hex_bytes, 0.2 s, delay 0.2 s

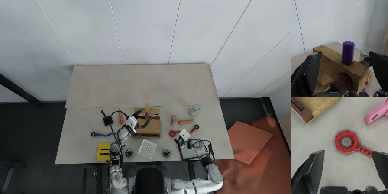R 225 1048 219, -50 70 51, 72 1 69, 61. L 8 813 287, 73 -5 68, 68 -1 -73, 61. Camera 1104, 1 90 44, 100 -1 0

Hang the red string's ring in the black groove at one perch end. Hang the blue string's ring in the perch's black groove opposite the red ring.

8008008008008008003FB7F58057D28008008003D9
